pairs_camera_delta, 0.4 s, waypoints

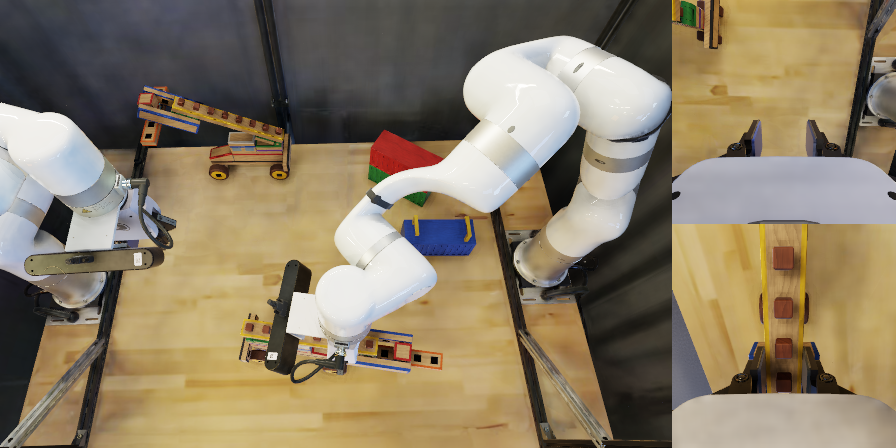R 17 215 796, 2 44 90, 15 -89 43, 31. L -332 31 766, 2 43 90, -100 5 0, 43. Camera 988, -2 -44 -90

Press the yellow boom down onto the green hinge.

R: position x=+1 y=+2 z=+5 rotation rx=+0.1 ry=+0.1 rz=+0.0 grip=-12 | L: rotation rx=+0.0 ry=+0.0 rz=+0.0 grip=+1
